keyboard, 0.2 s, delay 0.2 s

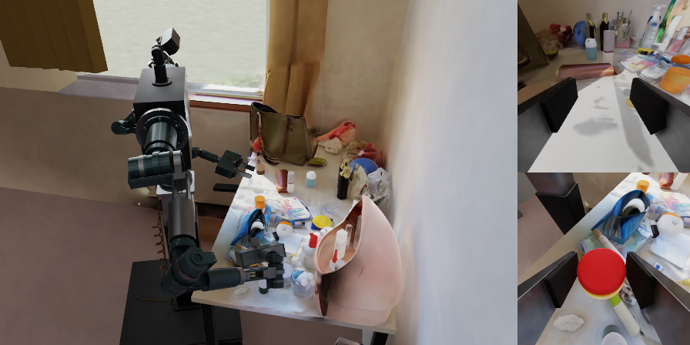R -25 1051 1030, -26 65 72, 95 3 32, 49. L -41 1096 1603, 93 28 -23, -24 0 -97, 57. Camera 1162, 0 56 83, 100 0 0

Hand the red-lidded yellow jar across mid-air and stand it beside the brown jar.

R> d22 r21 w48 q1 x4 L> d12 r20 s53 e11 z15
